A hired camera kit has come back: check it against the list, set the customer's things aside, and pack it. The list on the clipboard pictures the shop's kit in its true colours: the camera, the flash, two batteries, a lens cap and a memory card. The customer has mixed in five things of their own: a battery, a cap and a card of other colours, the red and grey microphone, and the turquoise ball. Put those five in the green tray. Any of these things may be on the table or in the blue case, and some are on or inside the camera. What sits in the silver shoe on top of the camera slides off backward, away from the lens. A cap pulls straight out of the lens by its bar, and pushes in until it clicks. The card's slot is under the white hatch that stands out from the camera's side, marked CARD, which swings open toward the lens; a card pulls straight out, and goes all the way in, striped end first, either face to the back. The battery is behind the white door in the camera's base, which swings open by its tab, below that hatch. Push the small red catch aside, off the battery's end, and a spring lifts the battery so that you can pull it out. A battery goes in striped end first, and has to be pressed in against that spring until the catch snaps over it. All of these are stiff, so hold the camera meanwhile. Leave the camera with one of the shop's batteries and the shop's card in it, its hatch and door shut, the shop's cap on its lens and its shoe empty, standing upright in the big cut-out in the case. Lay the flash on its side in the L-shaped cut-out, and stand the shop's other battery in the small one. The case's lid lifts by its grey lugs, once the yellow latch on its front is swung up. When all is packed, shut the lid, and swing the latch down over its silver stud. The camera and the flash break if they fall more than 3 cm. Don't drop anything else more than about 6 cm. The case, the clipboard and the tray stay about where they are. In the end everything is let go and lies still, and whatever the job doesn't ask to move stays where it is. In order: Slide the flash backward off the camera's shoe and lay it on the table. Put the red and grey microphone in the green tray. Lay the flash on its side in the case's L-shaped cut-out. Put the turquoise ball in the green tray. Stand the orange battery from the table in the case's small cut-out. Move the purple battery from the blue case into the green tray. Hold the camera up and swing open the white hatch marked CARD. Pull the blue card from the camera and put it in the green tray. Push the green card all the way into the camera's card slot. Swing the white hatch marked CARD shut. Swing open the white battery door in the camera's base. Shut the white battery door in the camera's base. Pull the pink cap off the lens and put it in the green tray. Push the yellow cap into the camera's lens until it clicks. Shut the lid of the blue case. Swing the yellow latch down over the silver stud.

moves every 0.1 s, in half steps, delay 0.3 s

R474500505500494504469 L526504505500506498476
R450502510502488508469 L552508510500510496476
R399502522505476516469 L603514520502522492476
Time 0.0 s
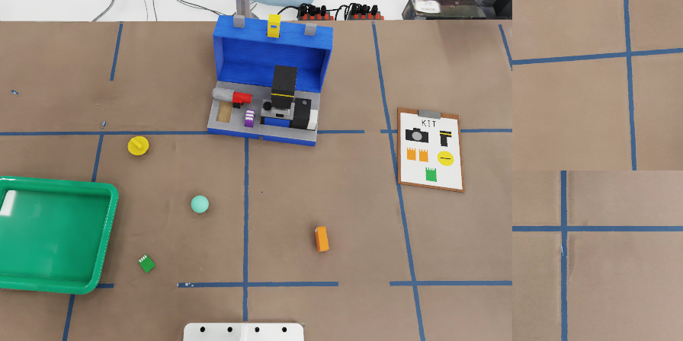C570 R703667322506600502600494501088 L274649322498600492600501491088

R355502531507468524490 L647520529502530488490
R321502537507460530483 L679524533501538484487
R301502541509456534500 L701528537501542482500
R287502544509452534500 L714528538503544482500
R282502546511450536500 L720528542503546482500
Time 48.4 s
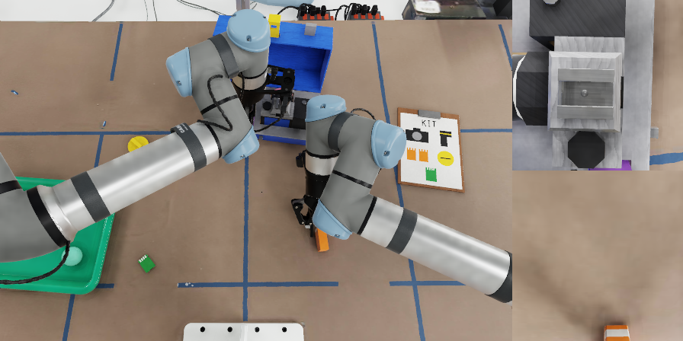C570 R533704285507576436599501511037 L491698360500600500486500401053

R502500500500500500479 L498500500500500500464
R502500500500500500479 L498500500500500500464
hold
hold
L496502500
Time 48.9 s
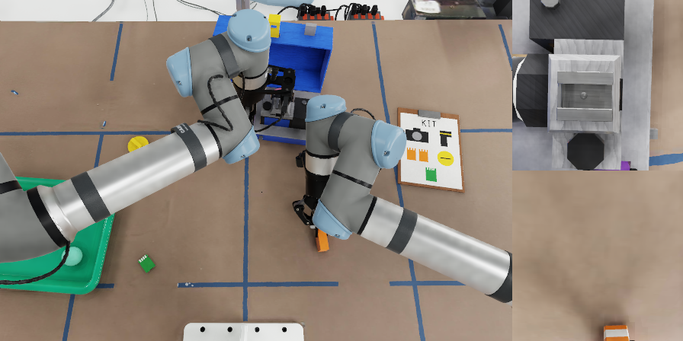C570 R533704285507576436599501511021 L492697360500600500486500401037

L496502500
L496502500
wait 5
L500478502
L500456502
R496472506504500500490 L477434487502504502490
R492444510506502500490 L453418472502508506490
R464434557536504495490 L408416443504516510490
R438434604564506492490 L369420421507520514490
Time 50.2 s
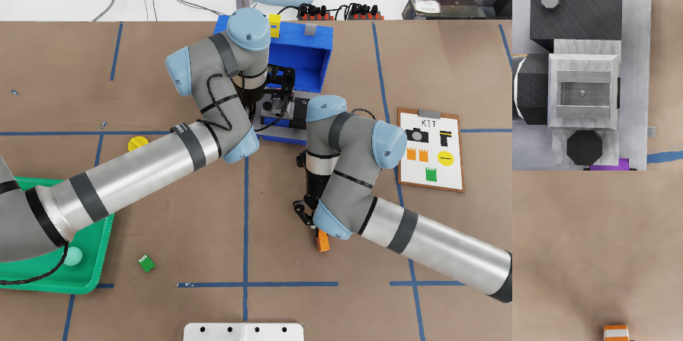C570 R534704285507576436599501511021 L491695359500600500486500401037

R413442647590508489490 L340436402507522514490
R393448678606510490490 L322452389506522512490
R381452695616512492490 L311468381504520512490
R373452701620512496490 L307480375504518510490
R370450705622514499490 L305488373504516510490
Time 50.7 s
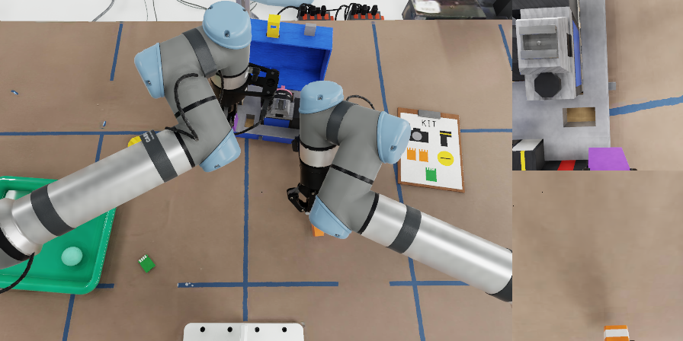C570 R529696295509588454599494509021 L477684351495600503479502402037

R370448705624514501490 L305492373504516510490
R370448705624512505490 L305494373504516510490
R371448703624512507490 L305496373502516510490
R373450699622510509490 L305498373502516510490
R375452695621510512490 L305500373502516510490
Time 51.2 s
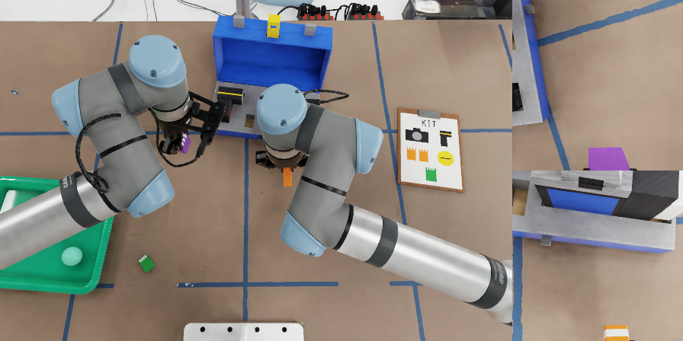C570 R511690325512598513599488498021 L448681333490599506469503405037

R401484648592506511490 L305504373502516512490
R430516601564504508490 L307510375504518512490
R456526556538502505490 L311526379505522514490
R475526527520502503490 L315540381505524516490
R484518509510500502490 L356558407505522514490
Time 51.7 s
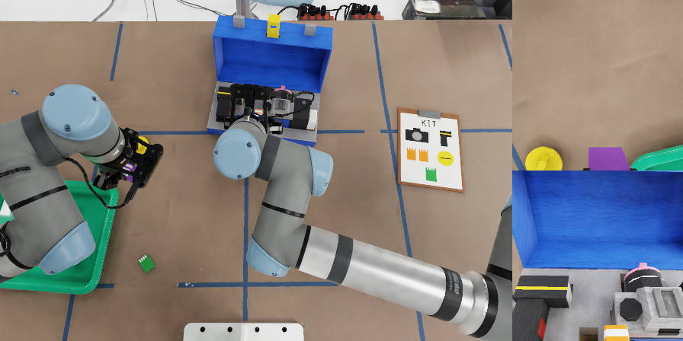C570 R494685355511573567599497488021 L418682314485599508462502408037

R490510502 L393572430502518512490
R492504498 L436576456502512508490
R494502496 L467576475500506504490
R494500496 L483560487
R494500496 L494540494
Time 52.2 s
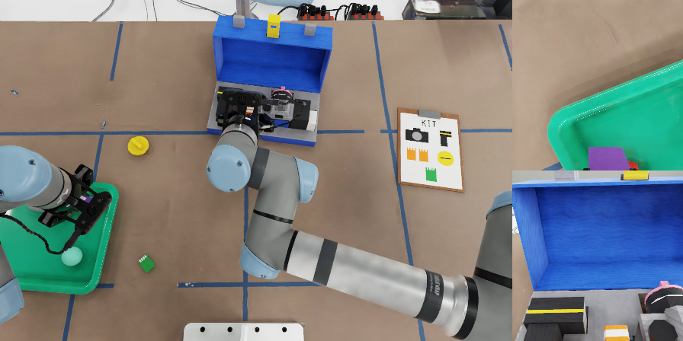C570 R491688361510565576599500487020 L394688299479597512452501412037

R494500496 L498524498
R494500496 L500512500
R494500496 L500506500
R496500498 L500504500
hold
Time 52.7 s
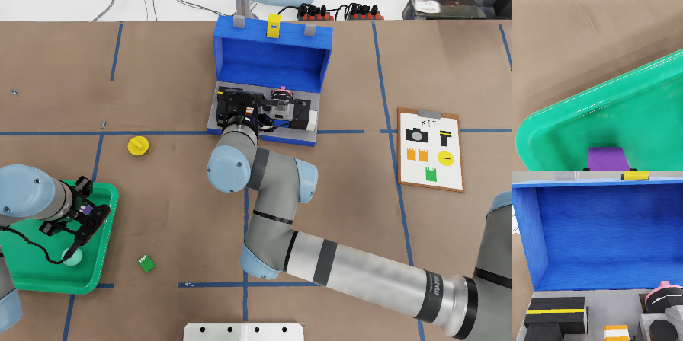C570 R490688361510564576599500487020 L391696296478597512450500413037

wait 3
R500508500
R500512498
R500516498
R498518498
R500520498
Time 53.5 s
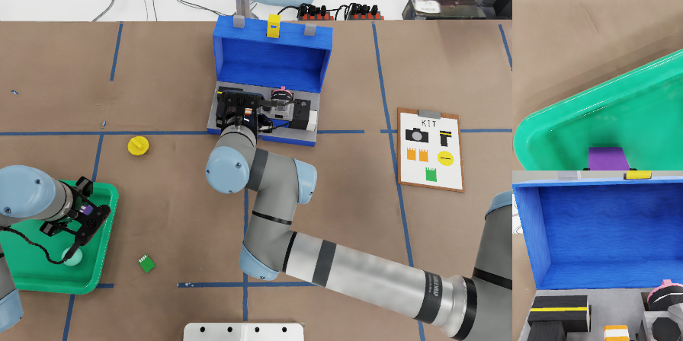C570 R490688360510564576599500487020 L390697296478597512450500413037

R500520500
R500514500
R500510500
R500506500
hold
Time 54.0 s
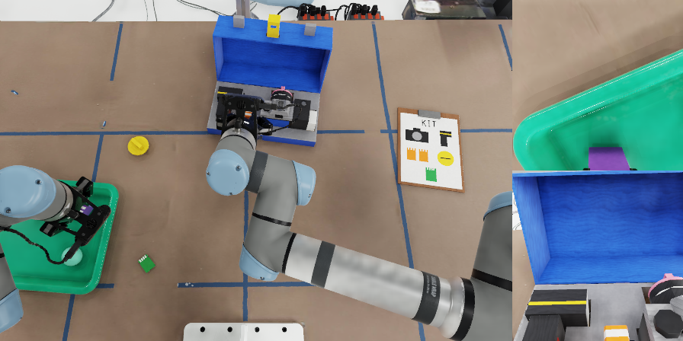C570 R490691360510564576599500487020 L390697296478597512450500413037

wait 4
R500508500
R500518500
R500528500
R500534500
R500528500
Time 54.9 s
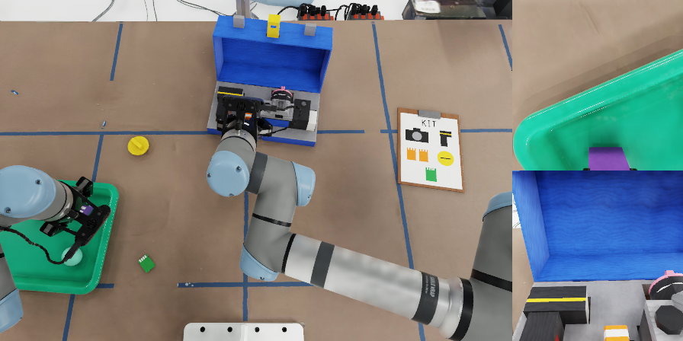C570 R490692360510564576599500487020 L390697296478597512450500413037

R500520500
R500510500
R500504500
hold
hold
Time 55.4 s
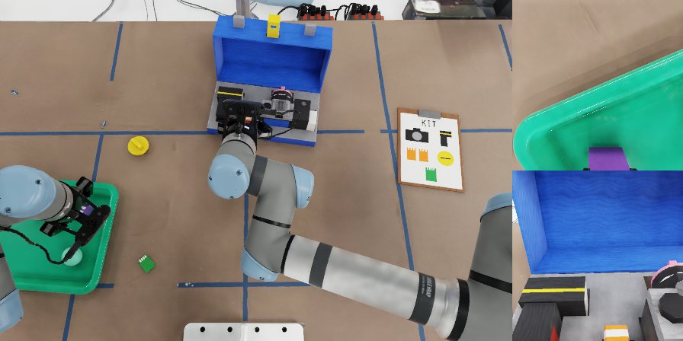C570 R490696360510564576599500487020 L390697296478597512450500413037

hold
R500500500500502500514 L500500500500500500516
R500500500500502500513 L500500500500500500516
R500500500500502500513 L500500500500500500516
R500500500500500500513 L500500500500500500516
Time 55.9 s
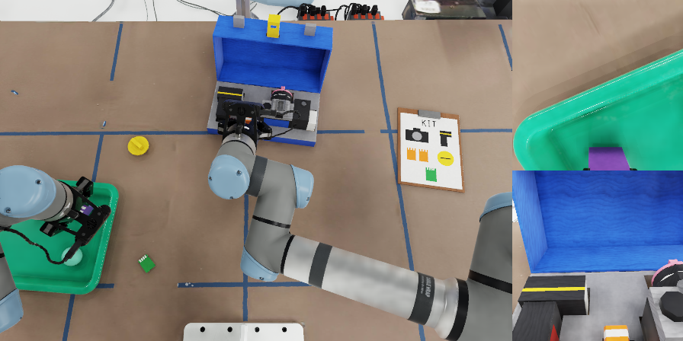C570 R490697360510564576599500487020 L390697296478597512450500413037

R500500500500500500508 L500500500500500500515
hold
hold
hold
hold
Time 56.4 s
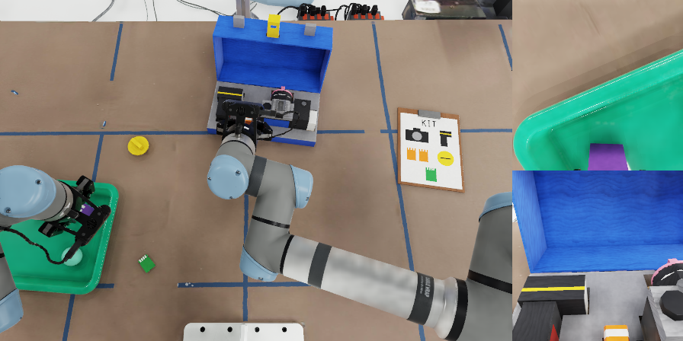C570 R490697360510564576599500486034 L390697296478597512450500413052

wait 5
R502476500 L504474498
R502452500 L508448496
R512410500491520514500 L510402496
R524378503479538529500 L510366494
R542364504470562545500 L506364496
R556362504460578556500 L504372496
R572386505458592560500 L502410498
R586412505456600558500 L500442498
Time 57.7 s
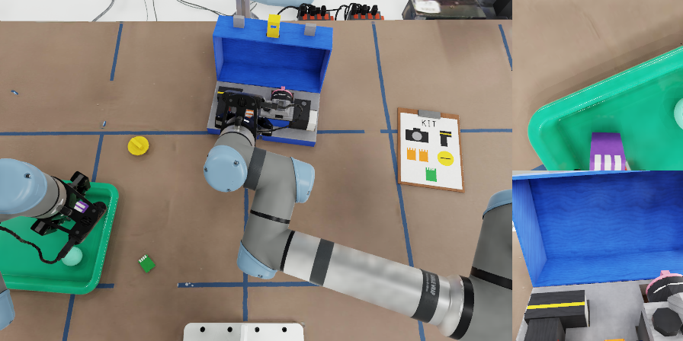C570 R490688360512568573598505480034 L392687296478597512450500413052

R598444504456608554500 L500468498
R604466506456612548500 L500484500
R604486506457616540500 L500492500
R602500506457618534500
R592522507459622526500
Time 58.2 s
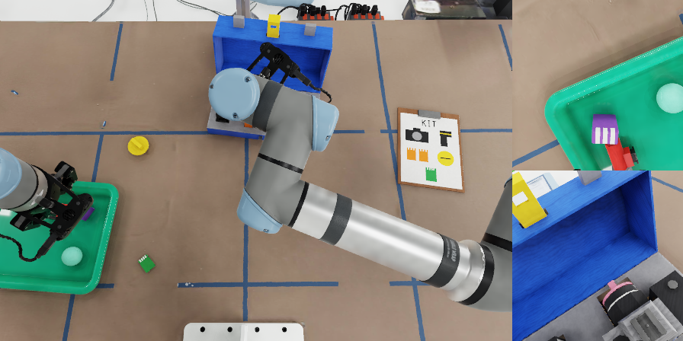C570 R501673361518585549574521436034 L392674296478597512450500413052

R580536505459622520500
R562540504464608513500
R546538502470592507500
R530526503480564505500
R518516503488540502500
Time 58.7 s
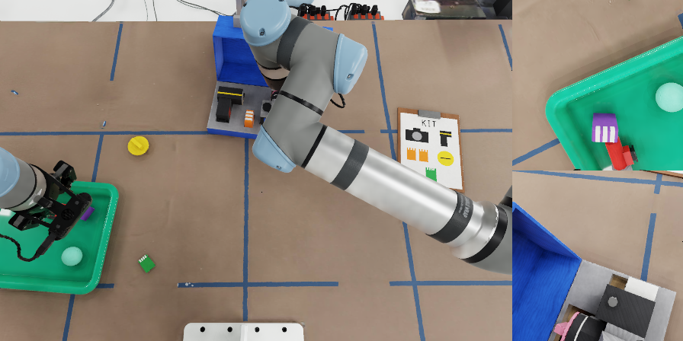C570 R516675361522596515520511403034 L392673296478597512450500413052

R510508504494522500500
R504502502496512500500
R502500502498506500500
hold
hold
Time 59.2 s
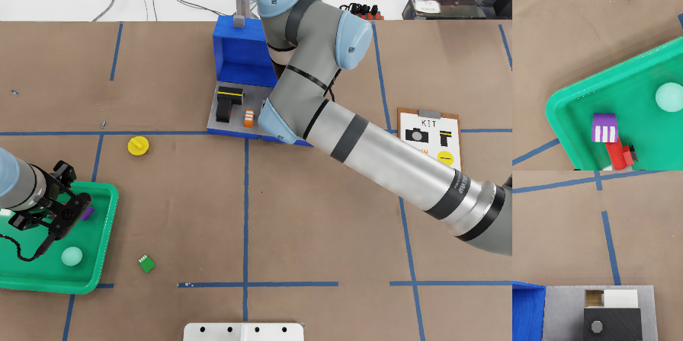C570 R520679361522598498488501401034 L392673296478597512450500413052

R502498502
R502498502
R502498502
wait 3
R500498502500500500540
R500498502500500500540
R500498502500500500540
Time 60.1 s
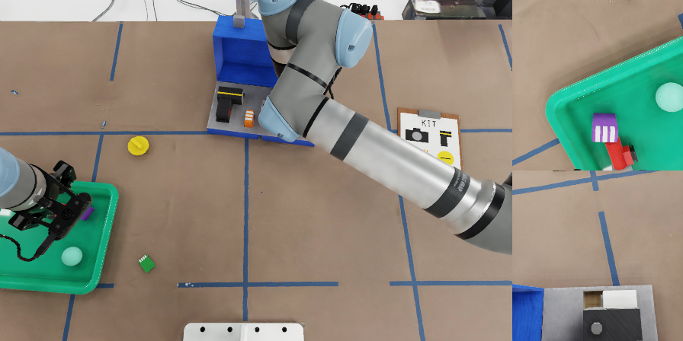C570 R520679362522598497486500401034 L392673296478597512450500413052

R500500500500500500540
R498500500500500500534
R498500500500500500519
R498500500500500500508
R498500500500500500508
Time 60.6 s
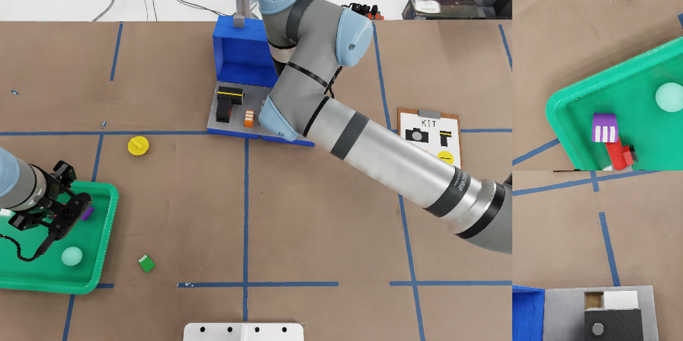C570 R521679362522598497486500401069 L392673296478597512450500413052

hold
hold
hold
hold
hold
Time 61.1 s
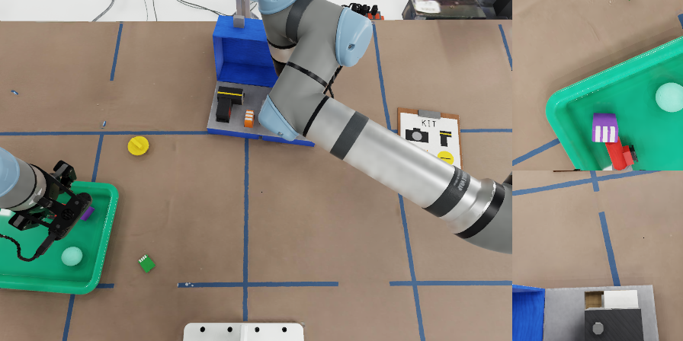C570 R520679362522598497486500401082 L392673296478597513450500413052

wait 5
R504520498
R510538498
R516566497
R524592497
R524594497
R522590497
R520576495
R518566495
R514546495
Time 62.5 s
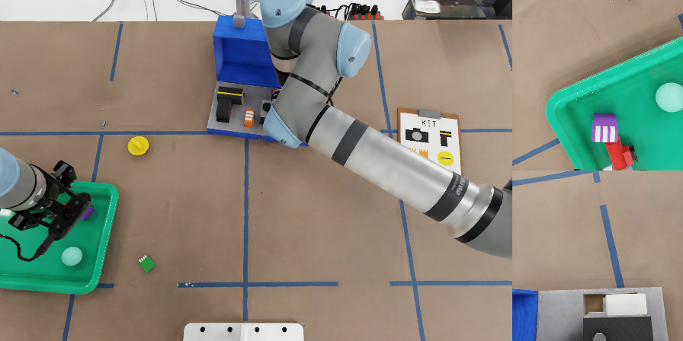C570 R522688362521598497486500401082 L392673296478597513450500413052

R510532496
R506520498
R506512498
R504508498
R504506498
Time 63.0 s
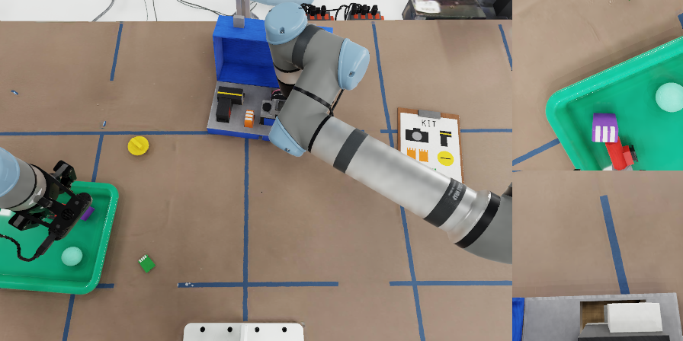C570 R524696362521598497486500401082 L392673296478597512450500413052

R504504498
R504504498
R504504498
R502504498
R502504498
R502504498
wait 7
R500498500500498500460
R500498500500498500460
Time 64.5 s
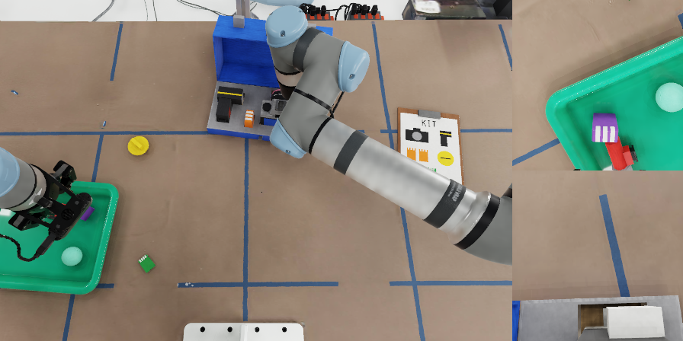C570 R525697361522598497486500401082 L392673296478597512450500413052

R500498500500498500460
hold
R498498500500500500460
R498498500500500500460
R498498500500500500460
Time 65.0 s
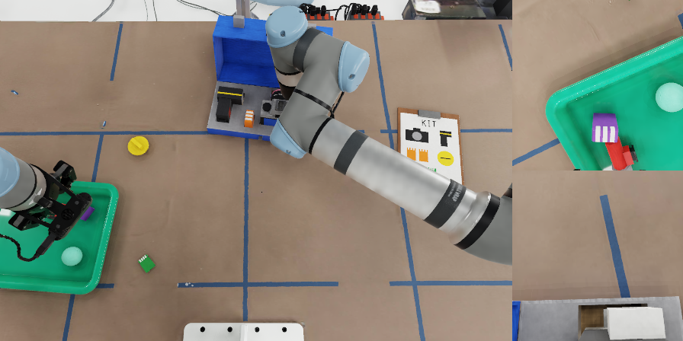C570 R525698361522598497486500401064 L392673296478597512450500413052

R498498500500500500460
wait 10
R498480500 L524488499506486492500
R500460500 L548476498511470484500
R500436500 L592454497521444469500
R502418502 L628436497528422457500
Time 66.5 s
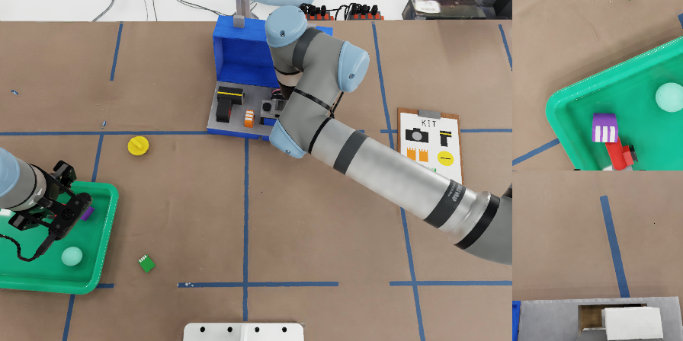C570 R525697361522598497486500401061 L392673296478597512451500413052

R496418492498470510490 L656422496530406447500
R487424480497440518490 L672412496532394441500
R481436469495410526490 L680408495528390435500
R476448459493390530490 L682404495523388431500
R474454457495378534490 L684402493517388427500
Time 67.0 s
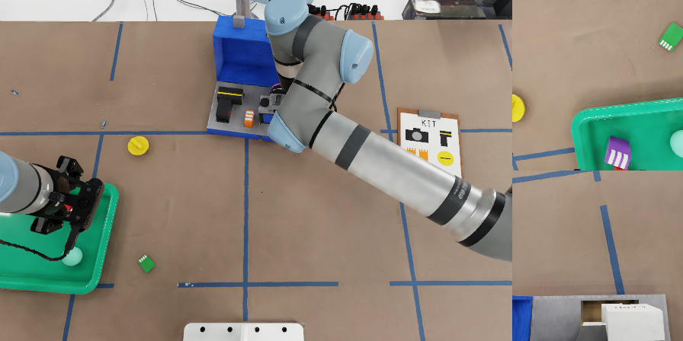C570 R523688361521598498490500401061 L406667295489598518480516403052

R472460453495372534490 L684402493513388425500
R472462453499370536490 L686402493507388422500
R470462451501368536490 L686402493503390420500
R470462451505368536490 L686402493497392416500
R470462451511368536490 L686400493493394414500
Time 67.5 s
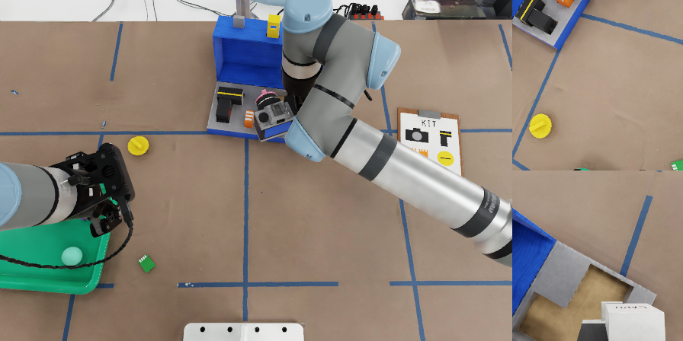C570 R519680355504600501544499410061 L433653295509595530543523413052

R470462451517370535490 L684400493487398410500
R470462451521370535490 L682402495483402411500
R470460451527370535490 L656418496483418423500
R470460451531372537490 L630430495486432434500
R470460451537374537490 L588452497490454454500
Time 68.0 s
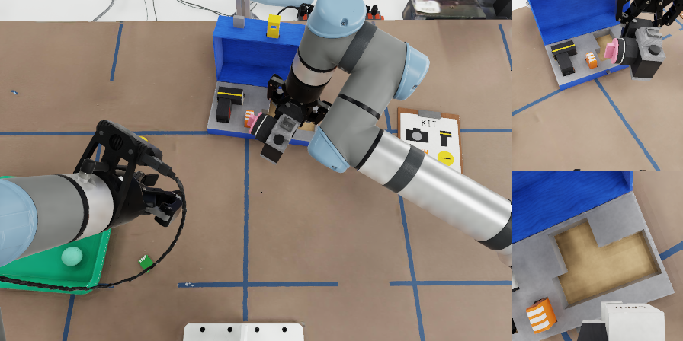C570 R513675347484599500590515459061 L460639294529587540587493451052

R470462451541374536490 L554470498493472472500
R470462451547376536490 L530482499495484484500
R468462451553378538490 L514490499498492492500
R468462449557380538490 L508494500
R466464447561382538490 L504498500
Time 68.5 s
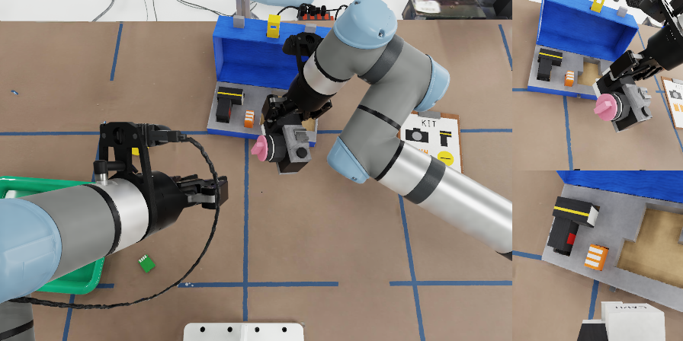C570 R507669340465594499590534527061 L478630293541579546591463482052

R468464447567386538490
R468464447571390537490
R468464447576392539490
R468462447580396539490
R468462447584398539490
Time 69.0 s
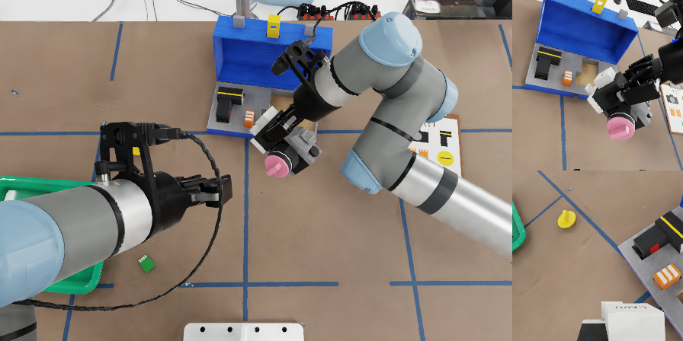C570 R502663332447585499548531582061 L479629293542578546591461485052

R468464449588402539490
R470466449591406537490
R470466449595410536490
R470466449599414538490
R468466449603418538490
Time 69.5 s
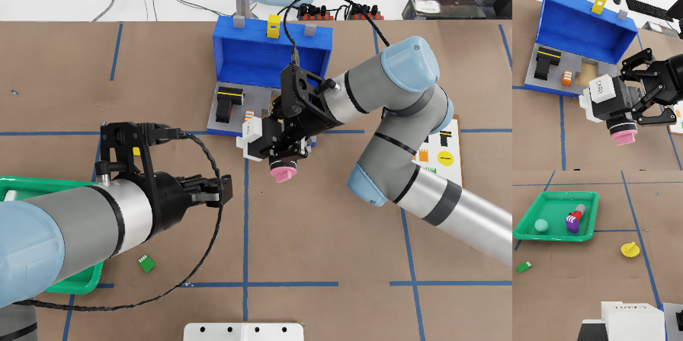C570 R496656324431573498493495600061 L479629293542578547591460485052

R468466451606422540490
R468466451608426540490
R470466451610428540490
R470466451610430542490
R474470457597440536490
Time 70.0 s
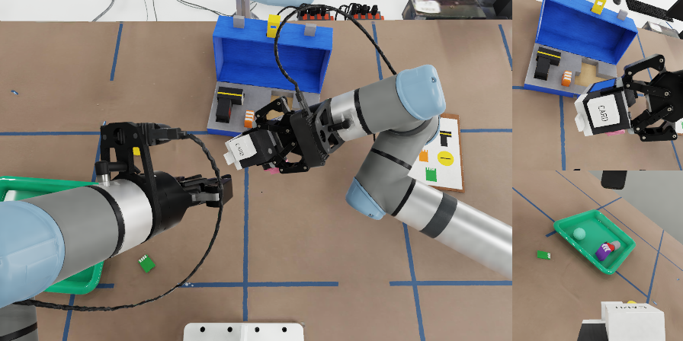C570 R490650317418558498458443571061 L479629293542578547591460485052

R479474463583450531490
R485482475557466522490
R491490484534478513490
R496496492518488507490
R500498496510494504490
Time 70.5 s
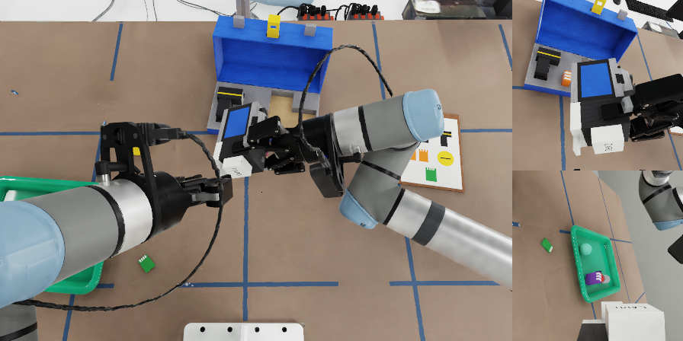C570 R486645310409542495458411517061 L479629293542578547591460485052

R500500500
hold
hold
hold
hold
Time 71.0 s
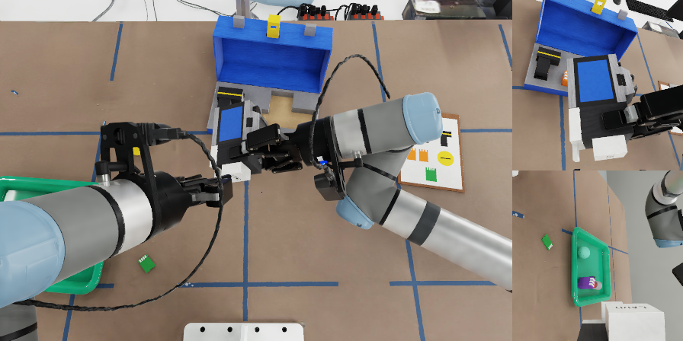C570 R485644308408539493461408503061 L479629293542578547591460485052

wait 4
L515518513494490498500
L529538525488478498500
L537556537488474498500
L542566542488474498500
L538564541492482498500
L533560537494488498500
L523542527498494498500
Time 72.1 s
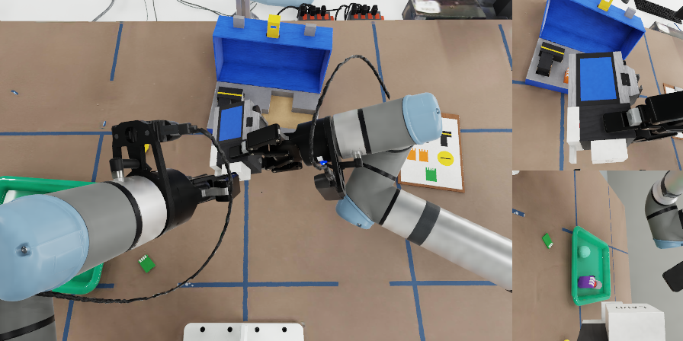C570 R485644308408538493461408502061 L482633295539579546591460492052

L515528517
L508514510
L504506506
L502502504
hold
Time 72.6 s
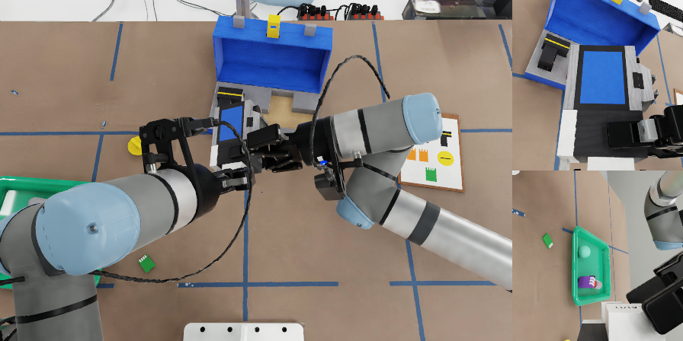C570 R485644308408539493461408502061 L486640300537580546591459499052

hold
hold
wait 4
L500500500500500500460
L500500500500500500460
L500500500500500500460
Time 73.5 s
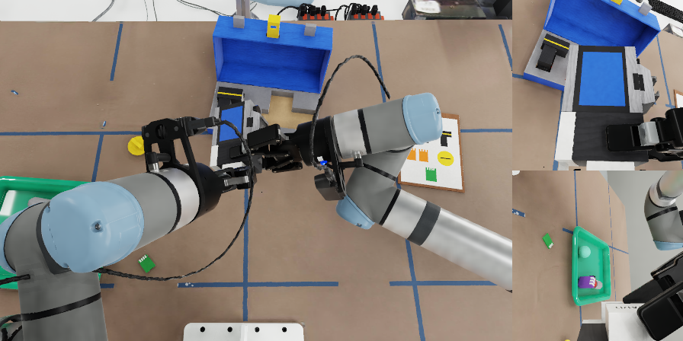C570 R485644308408539493461408503061 L487641300537580547591459499052

hold
L500500500500500500460
L500500500500500500461
L500500500500500500461
L500500500500500500461
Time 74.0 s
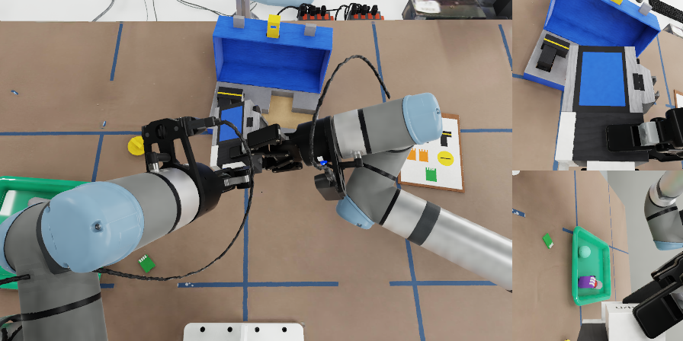C570 R485644308408539493461408503061 L487641300537580547591459499040

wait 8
R502502500486506501490
R502504500474512501490
R504508502458518500490
R504510502446524500490
R504514500434528500490
R504516500424532501490 L498502498
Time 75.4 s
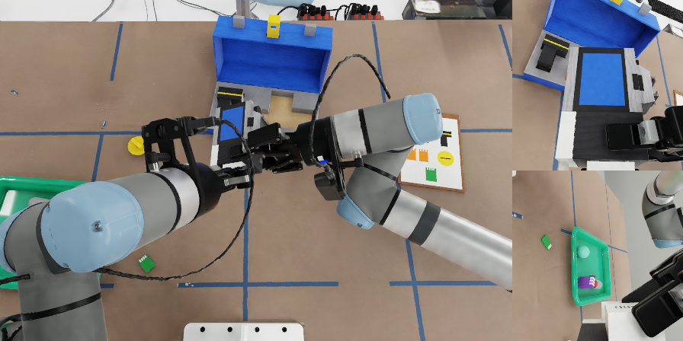C570 R485645308408538493461408508061 L487641301537580547591458499040

R506516498418536501490 L498504498
R506518496412538501490 L498504498
R506518494410540501490 L498502498
R506518492408542501490
R506516492408540501490
